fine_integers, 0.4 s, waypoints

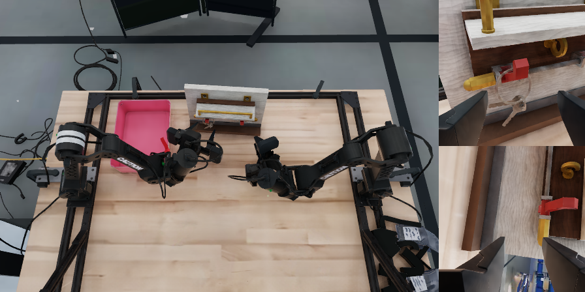R 135 -105 102, 89 38 -24, 22 9 97, 30. L 174 61 119, 88 -43 -19, -44 -90 0, 56. Camera -305 10 1041, 41 0 -91, 0 -100 -1
13482,-10521,10175,11257,17053,13386,3003,17365,6126,11879,21689,-4983,17904,5593

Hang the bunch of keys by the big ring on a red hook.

13476,-10508,10163,11244,17067,13377,3000,14990,6820,12046,21663,-4828,17872,5634
